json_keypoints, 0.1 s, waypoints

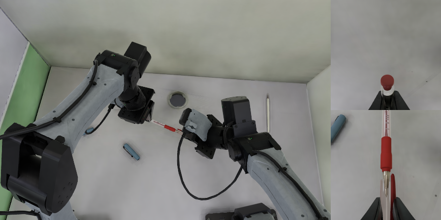R 249 -94 92, 31 64 -70, 90 -44 0, 12. L 307 18 96, -15 -26 -95, 89 -46 -2, 8. Camera 63 -19 765, 37 -2 -93, -7 -100 0
{"right": {"points": [211.7, -171.1, 176.8, 234.7, -87.3, 92.5, 263.4, -101.4, 92.4]}, "left": {"points": [325.8, 49.8, 210.1, 320.0, 11.9, 95.5, 294.8, 25.0, 95.9]}}

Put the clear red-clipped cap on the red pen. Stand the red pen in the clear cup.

{"right": {"points": [211.6, -173.1, 176.0, 240.9, -92.6, 91.4, 258.7, -101.7, 91.3]}, "left": {"points": [324.5, 51.1, 209.9, 316.3, 13.9, 95.7, 298.5, 23.0, 95.7]}}
